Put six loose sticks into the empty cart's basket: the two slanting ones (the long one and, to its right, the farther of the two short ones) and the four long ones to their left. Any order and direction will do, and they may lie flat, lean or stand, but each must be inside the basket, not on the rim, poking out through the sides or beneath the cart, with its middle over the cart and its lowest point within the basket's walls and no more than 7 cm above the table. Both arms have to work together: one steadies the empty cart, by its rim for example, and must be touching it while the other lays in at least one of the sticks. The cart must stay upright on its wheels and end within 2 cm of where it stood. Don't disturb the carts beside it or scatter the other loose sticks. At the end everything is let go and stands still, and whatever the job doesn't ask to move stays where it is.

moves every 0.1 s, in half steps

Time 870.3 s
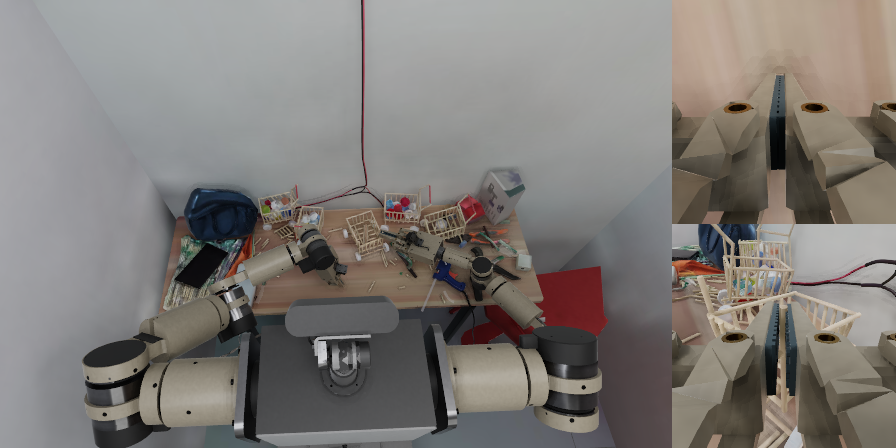C559 R530786416416524548548493587003e632769323 L497815384529596495483500401000e425740347

L498504500494500464500
L494502500494500464500
L494502500494500466500
L494502500494500466500
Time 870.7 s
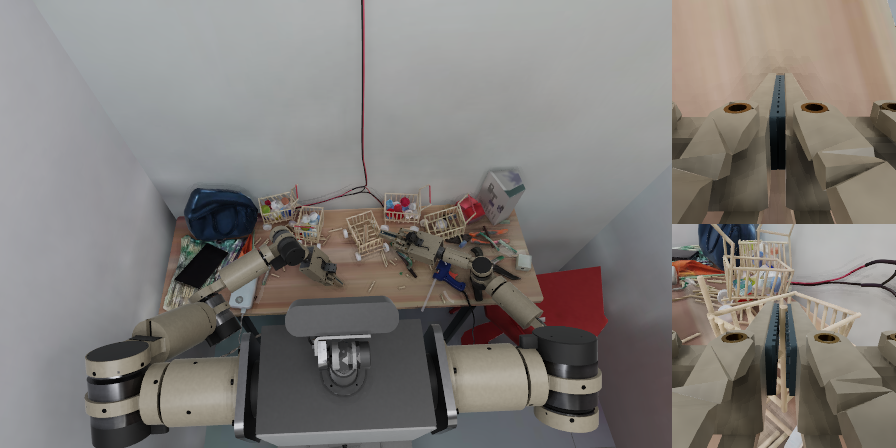C559 R530786416416524548548493587003e632769323 L497815384551585491483500401000e411750345

L494500500494498466500
L492500500494498466500
L494494500497500480500
L496488502
